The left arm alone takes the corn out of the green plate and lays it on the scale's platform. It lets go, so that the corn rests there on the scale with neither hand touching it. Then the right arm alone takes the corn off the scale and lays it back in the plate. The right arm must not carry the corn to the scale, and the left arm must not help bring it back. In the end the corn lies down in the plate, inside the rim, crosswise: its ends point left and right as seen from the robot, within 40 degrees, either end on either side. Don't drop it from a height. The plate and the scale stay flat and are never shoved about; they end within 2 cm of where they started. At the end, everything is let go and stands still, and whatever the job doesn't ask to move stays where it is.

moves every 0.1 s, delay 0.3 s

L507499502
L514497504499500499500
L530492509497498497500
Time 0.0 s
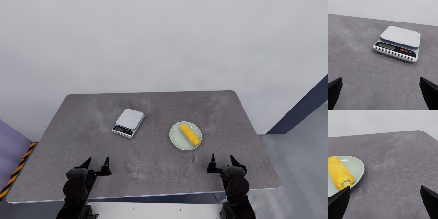C550 R573669325505520598600506494088 L421671319504524597599488499088

L542486514496496495500
L552482518496494491500
L556482520494492488500
L561485520492493486500
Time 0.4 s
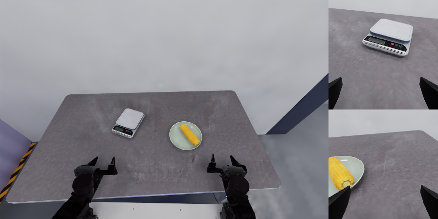C550 R573669325505520598600506494088 L431672321508531595599489496088

L562490519489493486500
L563496518486494486500
L563499517485495487500
L563503516484495488500
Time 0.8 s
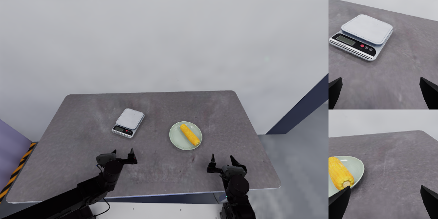C550 R573669325505520598600506494088 L454666329507540591597477502088

L564505516483496488500
L563507515483496488500
L563509515484496489500
L564511514485497490500
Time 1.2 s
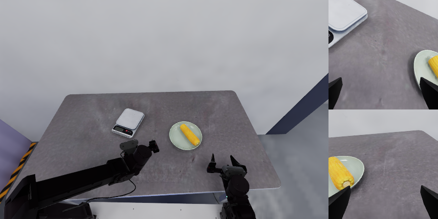C550 R573669325505520598600506494088 L480663337511554584592462512088

L564513514486497491500
L563515514488497493500
L562518514489497495500
L552519512492498498500
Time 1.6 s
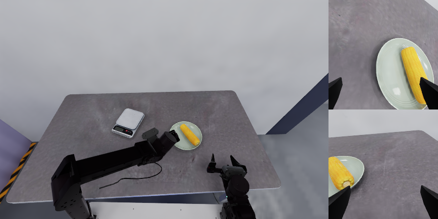C550 R573669325505520598600506494088 L506664345518566573584451523088

L543520510495499501500
L528517507497499502500
L517515503498499503500
L506511502
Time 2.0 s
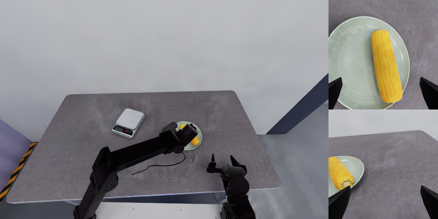C550 R573669325505520598600506494088 L529667352523571567579447529088

L501509501
L498508500
L498508501
L498508501
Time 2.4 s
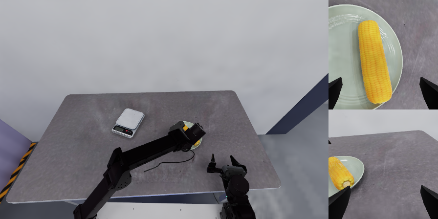C550 R573669325505520598600506494088 L536669353523572565580448530088

L498509501
L498507500
L498503501
L499502500
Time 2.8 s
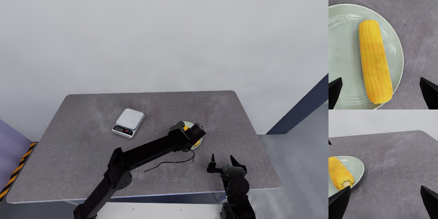C550 R573669325505520598600506494088 L536670353522573565580448531088

hold
hold
hold
hold
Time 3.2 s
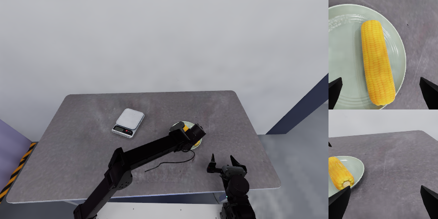C550 R573669325505520598600506494088 L536671354521573565580449531088

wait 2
L501505504
L503511508
L507523517501500499493
L510531524501500499493
L509529525501500499490
L507524520500500499493
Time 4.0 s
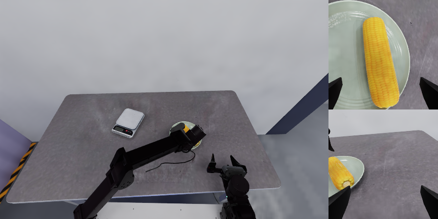C550 R573669325505520598600506494088 L537675354520573565581450531087

L507512515500501498492
L507507509
L505505508500502498495
L504505508
